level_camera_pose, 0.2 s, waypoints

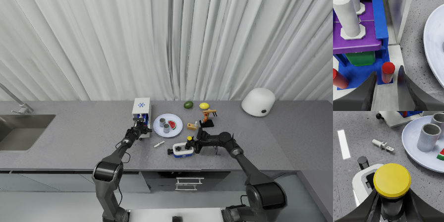R 120 695 396, -75 59 29, 37 1 93, 22. L -175 772 559, 10 70 70, 99 0 -14, 23. Camera 822, -2 73 68, 100 2 0
R530674349425559529537501593022 L456693390510570570599500486023

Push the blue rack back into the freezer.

R530674349425559529537501593000 L456693392510569572599500486023
